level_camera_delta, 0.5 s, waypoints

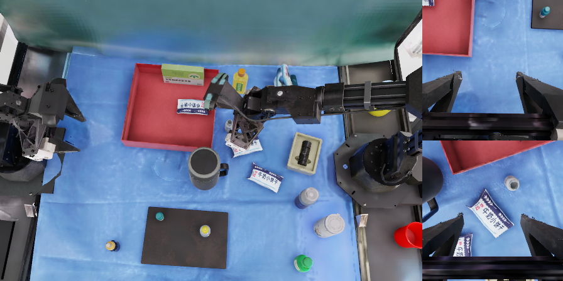R 76 824 346, -23 97 13, 39 -3 92, 66. L -282 706 282, 52 85 -1, -4 2 -100, 64. Camera 942, 1 94 35, 100 -1 0

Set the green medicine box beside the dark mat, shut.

R374474670518466509501 L500500500500500500501
